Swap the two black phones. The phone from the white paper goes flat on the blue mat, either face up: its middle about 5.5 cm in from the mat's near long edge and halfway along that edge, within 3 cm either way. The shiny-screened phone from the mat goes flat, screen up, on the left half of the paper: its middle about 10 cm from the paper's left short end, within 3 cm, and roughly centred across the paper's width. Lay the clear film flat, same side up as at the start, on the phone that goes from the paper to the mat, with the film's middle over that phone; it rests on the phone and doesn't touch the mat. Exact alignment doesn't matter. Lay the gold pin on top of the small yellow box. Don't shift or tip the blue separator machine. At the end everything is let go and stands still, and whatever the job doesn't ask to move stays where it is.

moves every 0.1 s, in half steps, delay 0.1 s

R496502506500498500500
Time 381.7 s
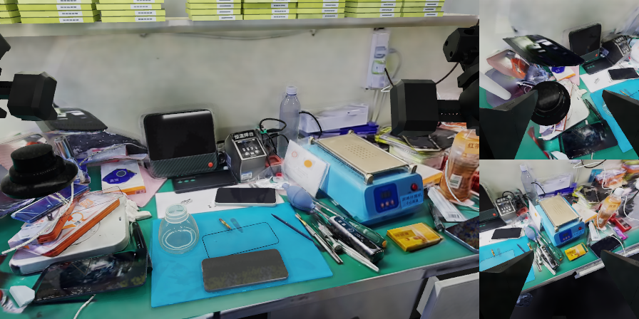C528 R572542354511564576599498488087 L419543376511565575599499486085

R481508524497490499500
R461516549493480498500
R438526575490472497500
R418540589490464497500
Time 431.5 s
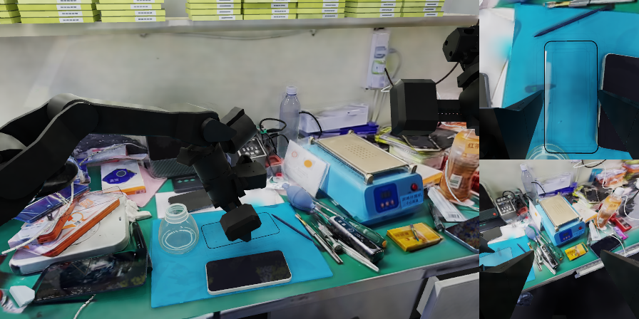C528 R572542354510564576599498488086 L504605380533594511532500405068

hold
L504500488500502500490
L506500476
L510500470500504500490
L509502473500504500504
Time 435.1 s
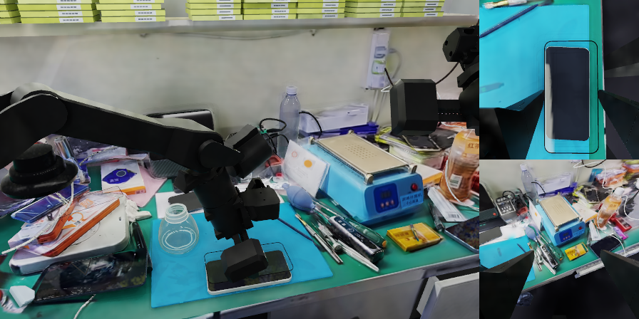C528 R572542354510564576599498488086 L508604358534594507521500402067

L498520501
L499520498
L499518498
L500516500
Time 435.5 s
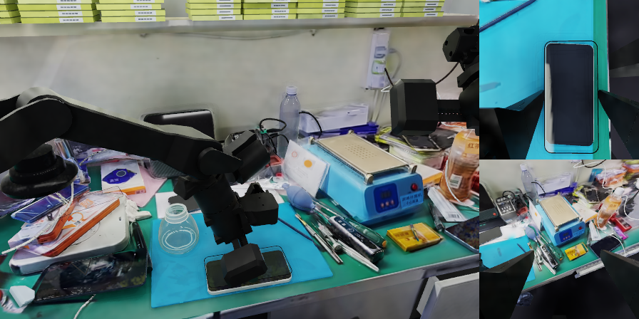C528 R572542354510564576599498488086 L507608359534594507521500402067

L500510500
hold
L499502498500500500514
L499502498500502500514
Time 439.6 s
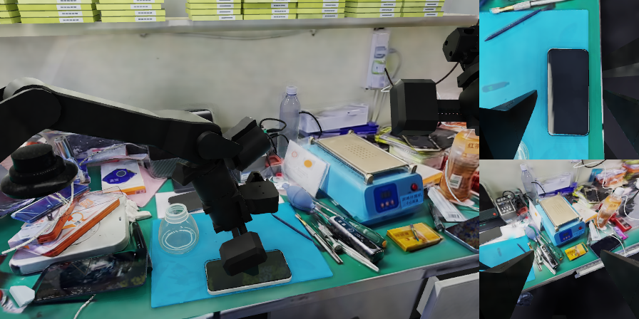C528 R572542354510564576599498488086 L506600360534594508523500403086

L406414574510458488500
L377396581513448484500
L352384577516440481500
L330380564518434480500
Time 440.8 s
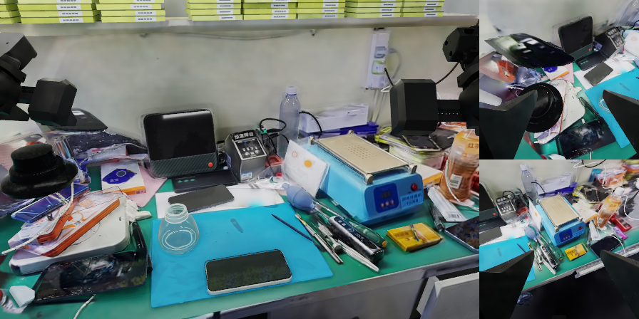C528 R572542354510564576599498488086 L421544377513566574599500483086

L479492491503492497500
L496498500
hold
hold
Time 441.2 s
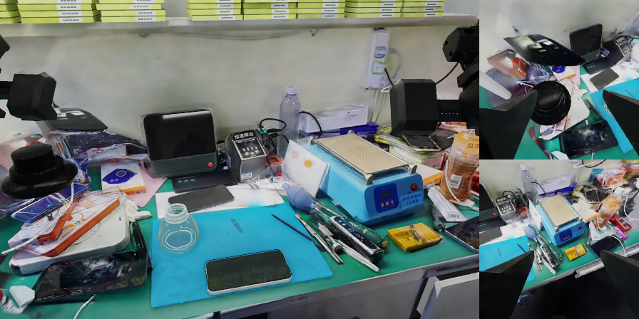C528 R572542354510564576599498488086 L419543376511565575599499487086

hold
hold
hold
hold
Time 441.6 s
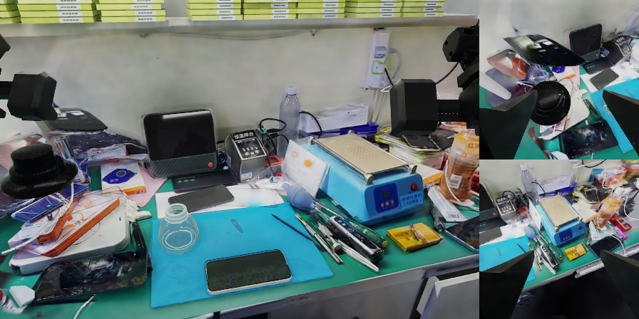C528 R572542354510564576599498488086 L419543376511565575599499487086

hold
hold
hold
hold
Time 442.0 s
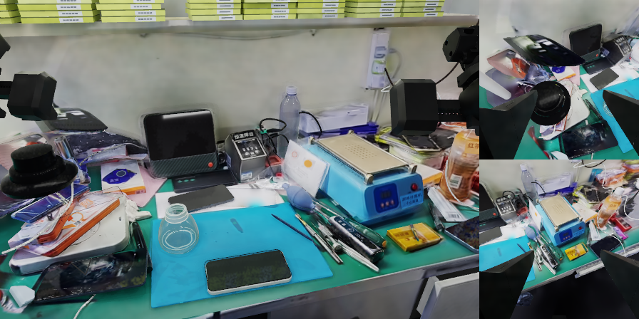C528 R572542354510564576599498488086 L419543376511565575599499487086

hold
hold
hold
hold
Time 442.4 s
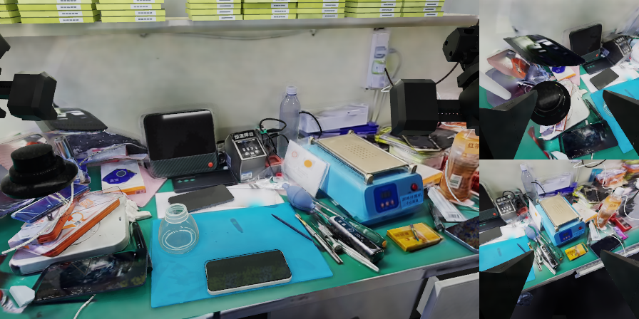C528 R572542354510564576599498488086 L419543376511565575599499487086

done
